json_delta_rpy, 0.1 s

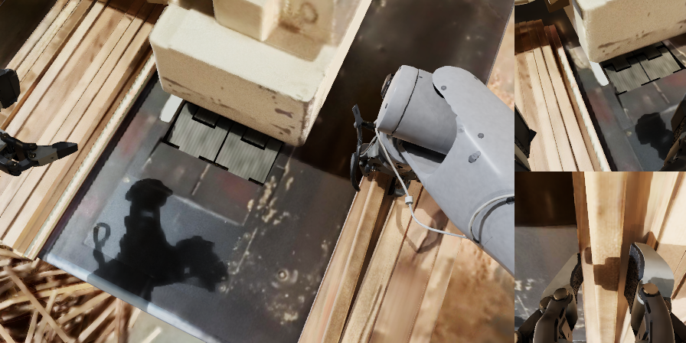R 513 -5 68, 8 0 -100, 6 -100 0, 38. L 355 444 207, 89 -38 -26, -39 -92 -1, 121. Camera 207 72 764, 31 14 -94, 41 -91 0

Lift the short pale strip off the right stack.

{"right": {"position": {"x": -0.1, "y": -0.4, "z": -0.3}, "grip": 0.27}, "left": {"grip": 0.97}}
